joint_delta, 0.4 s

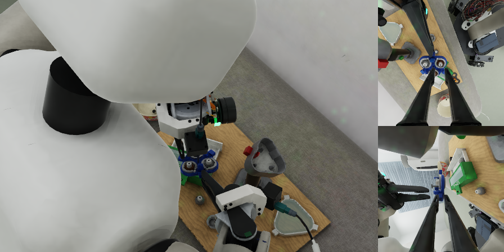R joints -13 -16 31 4 93 0 41, 203 12 113, 22 94 -25, -13 -23 -96, 7. L joints -97 31 -116 -12 -55 -28 33, 202 59 142, -14 -25 -96, -89 46 1, 16. Camera -46 -261 819, 34 44 -83, 79 -61 0

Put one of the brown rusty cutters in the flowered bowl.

R500500500500500500500493 L528479493518518525499499
